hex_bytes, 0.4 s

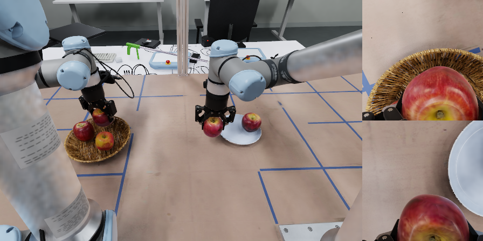R 117 536 542, 0 100 0, 100 0 -5, 74. L -328 544 607, 0 100 0, 95 0 -31, 77. Camera 625, -1 68 74, 100 1 0

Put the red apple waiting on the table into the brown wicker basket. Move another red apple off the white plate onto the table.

7F77A29168008008009A27FF80189C800800800920
